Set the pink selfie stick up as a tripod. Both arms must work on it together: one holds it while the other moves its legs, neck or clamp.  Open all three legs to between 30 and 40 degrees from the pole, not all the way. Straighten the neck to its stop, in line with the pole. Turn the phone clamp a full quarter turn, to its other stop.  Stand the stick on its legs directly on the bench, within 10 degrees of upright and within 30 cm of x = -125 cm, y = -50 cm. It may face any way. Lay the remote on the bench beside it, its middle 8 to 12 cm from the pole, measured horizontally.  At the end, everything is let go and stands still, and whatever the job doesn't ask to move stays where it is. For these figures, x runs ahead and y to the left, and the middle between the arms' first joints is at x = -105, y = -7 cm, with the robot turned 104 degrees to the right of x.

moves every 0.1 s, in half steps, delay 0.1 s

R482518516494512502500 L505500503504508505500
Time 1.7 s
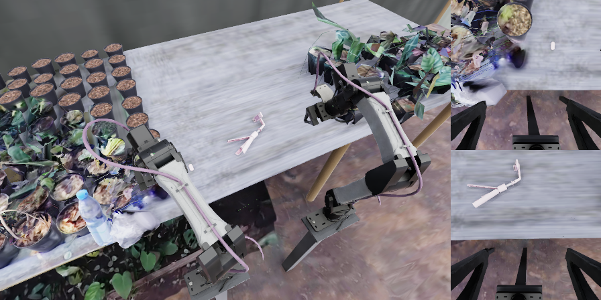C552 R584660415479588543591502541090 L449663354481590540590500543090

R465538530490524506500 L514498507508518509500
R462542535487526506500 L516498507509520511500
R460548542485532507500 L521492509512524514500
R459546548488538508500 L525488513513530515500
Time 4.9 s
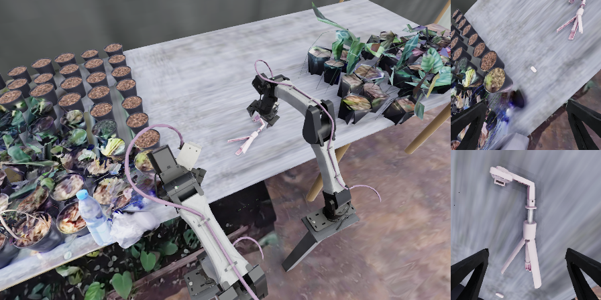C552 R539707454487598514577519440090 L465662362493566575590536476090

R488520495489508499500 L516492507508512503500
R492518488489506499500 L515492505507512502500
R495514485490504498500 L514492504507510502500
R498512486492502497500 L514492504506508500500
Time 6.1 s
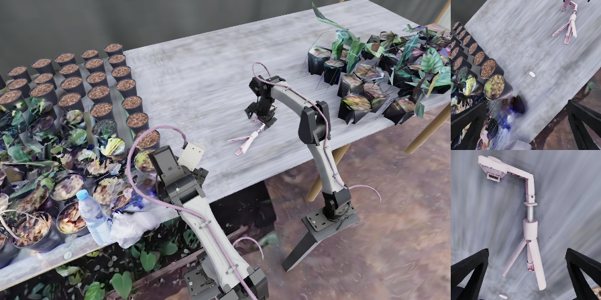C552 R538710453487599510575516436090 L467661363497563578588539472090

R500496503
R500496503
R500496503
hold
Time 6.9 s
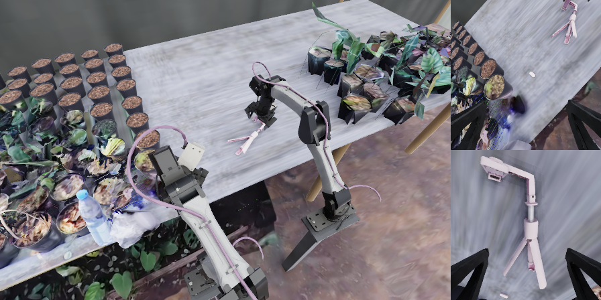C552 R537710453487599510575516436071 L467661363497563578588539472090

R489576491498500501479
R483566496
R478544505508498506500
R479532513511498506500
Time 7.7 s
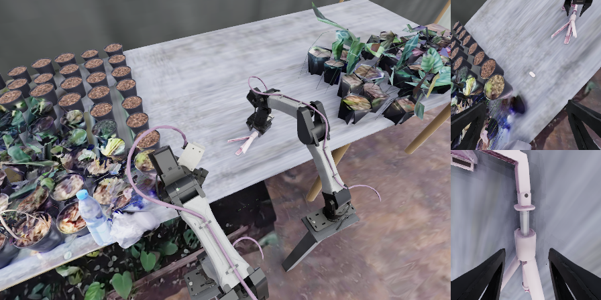C552 R536725452487599509575516436050 L467661363497563578588539472090

R496530501
R496532498
R496534498
R496534498
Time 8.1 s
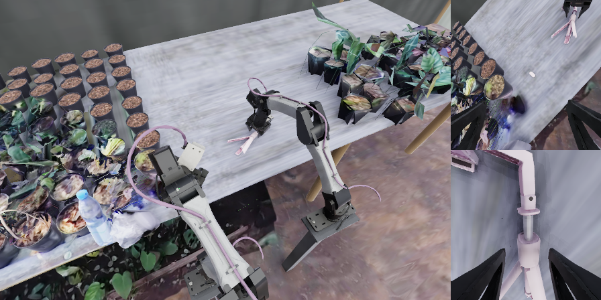C552 R535727453486599510575517436050 L467661363497563578588539472090

R496532498
R496526495
R498520494
R498516494
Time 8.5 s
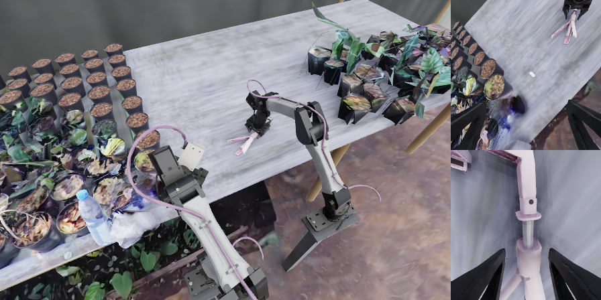C552 R535730453486599510575517436050 L467661363497563578588539472090

R498516494
R498516494
R499516493
R500512494
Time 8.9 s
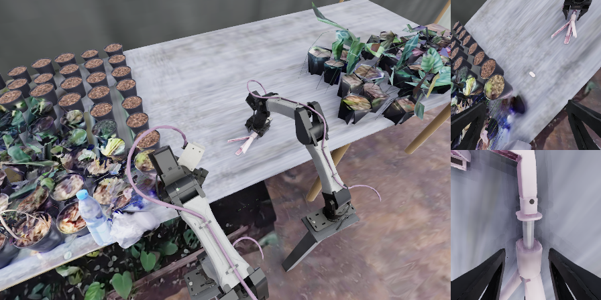C552 R535730453486599510575517436050 L467661363497563578588539472090

R500508497
hold
hold
hold
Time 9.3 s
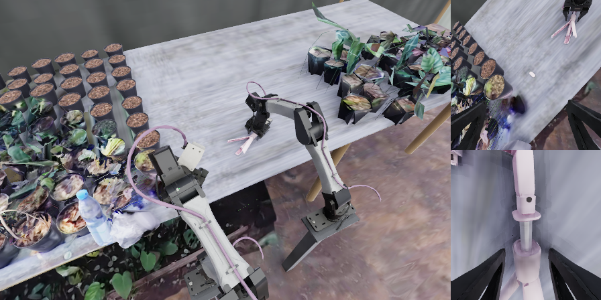C552 R535731452486599510575517436050 L467661363497563578588539472090

hold
hold
R500500500500500500460
R500500500500500500460
R500500500500500500469
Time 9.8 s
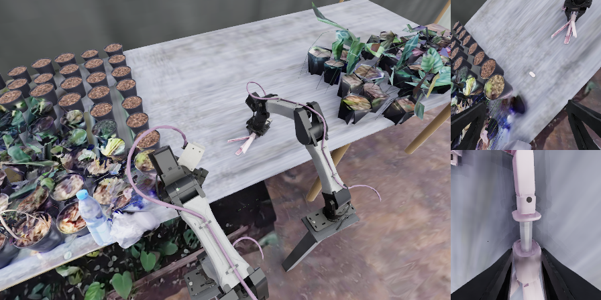C552 R534731453486599510575517436027 L467661363497563578588539472090

R502500499499500498474
R503500497499500498474
R503500497499500498474
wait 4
R499480498 L517508523511512506500
R497460500501500502490 L535516544522522510500
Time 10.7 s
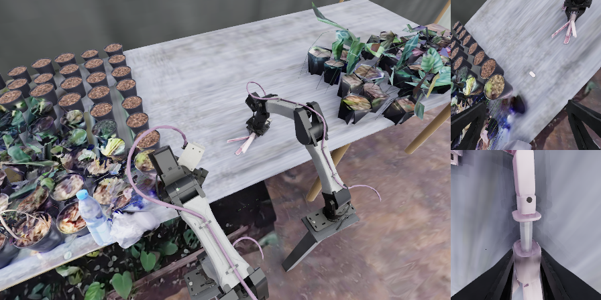C552 R534731453486599510575517436027 L467662363497563578588539472090

R494442500504498505490 L549520560531532515500
R490426503507498508490 L551502572543536519500
R484410509510496512490 L549486579549538521500
R476394512514496517490 L552480582554540520500
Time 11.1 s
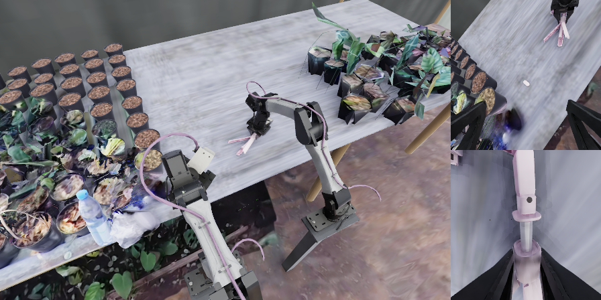C552 R536730451488599506576513436027 L475672371508556583580546462090

R472382513518494521490 L553478583555542521500
R471374512521494524490 L556478584555542521500
R468366515523492527490 L558478582555542521500
R465366514525492529490 L559476578557542520500
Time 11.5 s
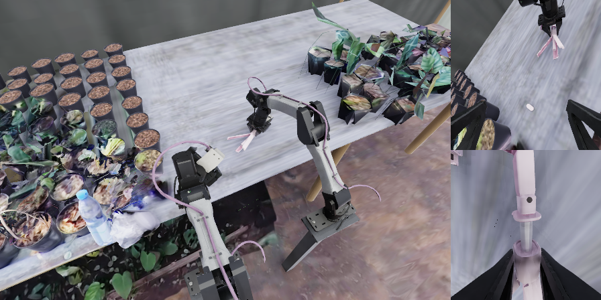C552 R534722451483598509575519437027 L483677382521542588568558456090

R466370513523490527490 L558474577558542521500
R465374512523490527490 L561472574558544521500
R465372512525490529490 L563472573558544521500
R464370510525490529490 L564472569559544520500
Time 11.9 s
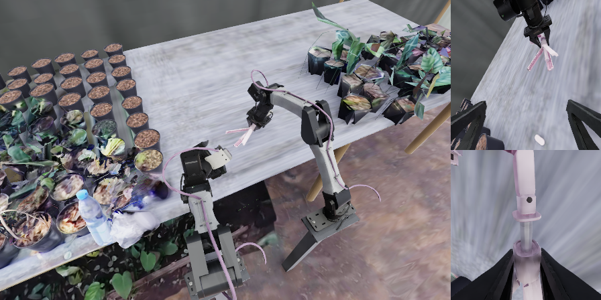C552 R531713451475596511575526439027 L491681394536528589555571456090

R469384510524492524490 L548466546548532516500
R471386512524492524490 L545466537547530515500
R472392511522492523490 L543462534544530515500
R472392511524492524490 L544474536540530513500
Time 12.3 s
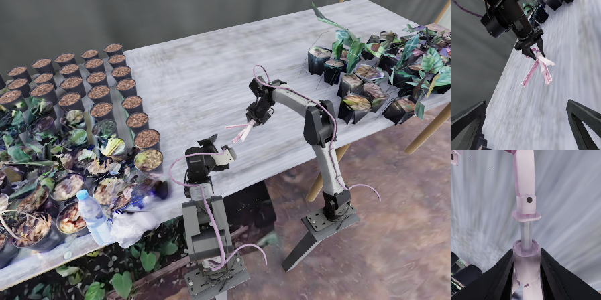C552 R529707451470594514574532441027 L498683401548515587544581461090

R475396511524492522490 L533472527532522510500
R478396511524492522490 L529460525532520510500
R478400511523492520490 L526458525531518508500
R478404511523492520490 L526468528528518508500
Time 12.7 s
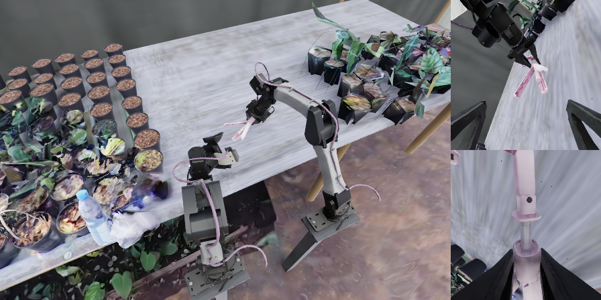C552 R528703451466593515573536442027 L501683405555509583537586466090

R478404511523494520490 L524478522521516506500
R479404510523494520490 L523480517518516506500
R481404511524494519490 L523478517518514506500
R479404513524494519490 L521480519518514506500
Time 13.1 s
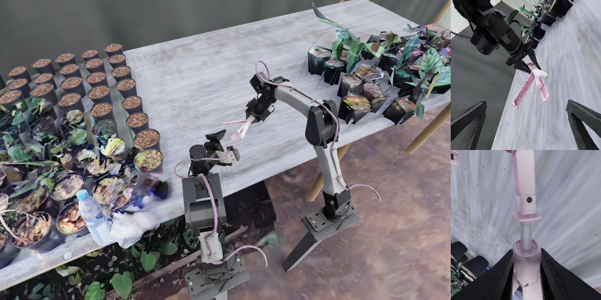C552 R527701451465592516573538443027 L503684408559506580534589469090

R479404513524494519490 L520484517518512506500
R479408513524494519490 L516484513514510504500
R481410511523494517490 L512482508513508502500
R481412511523494517490 L511478506510506502500
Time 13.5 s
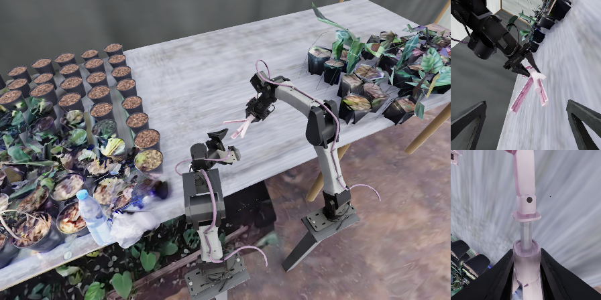C552 R527700451464592516573539443027 L505684409562504579531590471090

R482414513523494517490 L509480508508506501500
R482414513523494517490 L509482508508504501500
R482414513523494517490 L508484506507504502500
R485420513521496516490 L507488505506504500500
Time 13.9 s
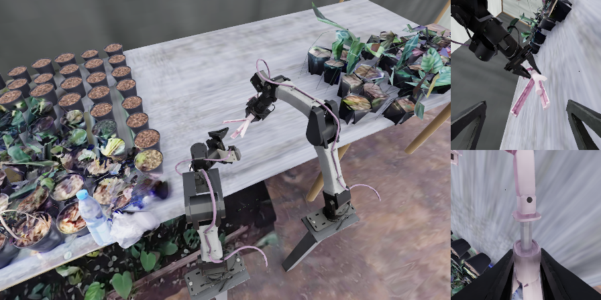C552 R526697451461591518572542445027 L506683409563502578530591473090

R488440510516496513490 L503492503
R492472507508498506490
R495502504
R500518500
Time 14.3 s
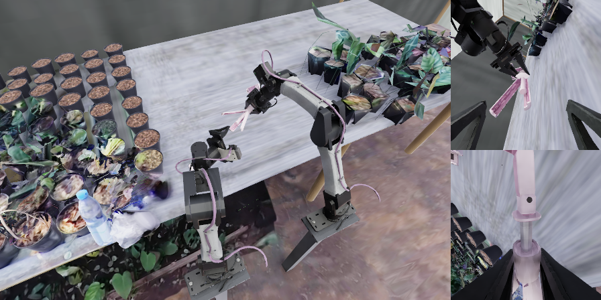C552 R524687453455586525570551450027 L506682410564501577530592474090

R500520500
R500520500
R500518500
R500518500
R500518500
R501518502
R503514500
R503508500
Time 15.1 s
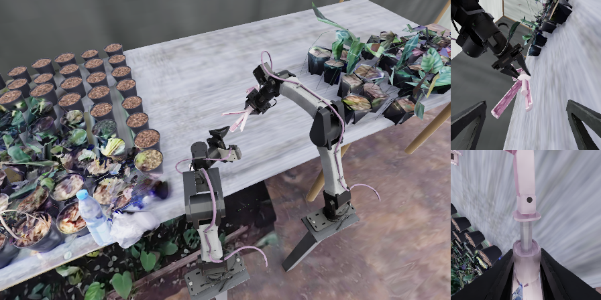C552 R524689453456587524571550450027 L506682410564501577530592474090

hold
hold
hold
L518498521500500500460
L535494538499500498460
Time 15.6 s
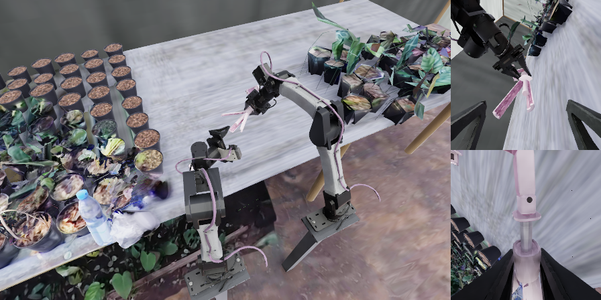C552 R524689453456587524571550450027 L506681410564501577530592474070

L543492547500500497473
L530498535497498497493
L518506530496496498500
L513508528494494500500
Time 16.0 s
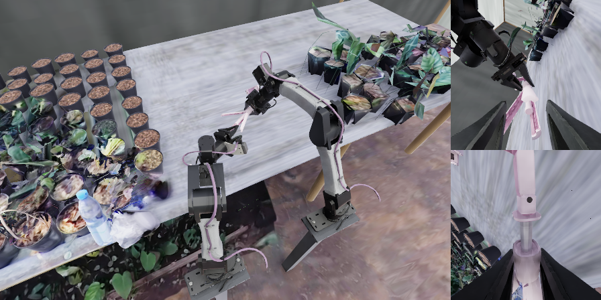C552 R524689453456587524571550450027 L513680416567499575530592475044

L516508528494494500500
L517508525494496500500
L510510521494496500500
L506510519494494500500
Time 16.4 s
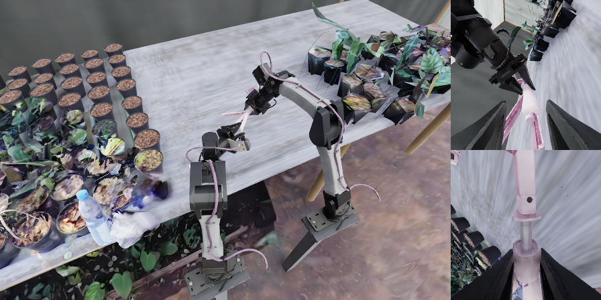C552 R524689453456587524571550450027 L516679420567499575530592475044

L507510518497494500500
L510508518
L510508518
L506506513
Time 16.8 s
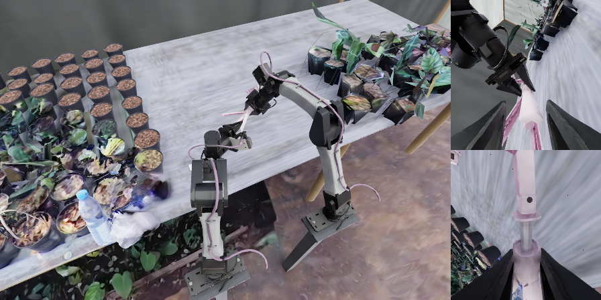C552 R524689452456587524571550450027 L518680422566499575530592474044

L502504509
L500506506
L498506504
L498506504
